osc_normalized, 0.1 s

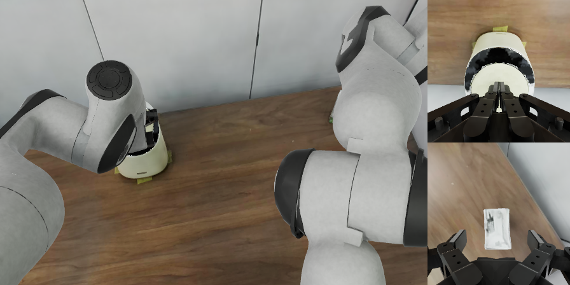R 594 -510 120, 14 22 -96, 84 -55 0, 85. L 564 41 184, 30 2 -95, -5 100 1, 1. Camera 26 -50 1073, 46 -8 -88, -17 -98 0

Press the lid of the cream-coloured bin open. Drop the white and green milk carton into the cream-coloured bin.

[0.005, 0.006, -0.034, 0.000, 0.000, 0.000, -1.00, 0.000, -0.001, -0.027, 0.000, 0.000, 0.000, 1.00]
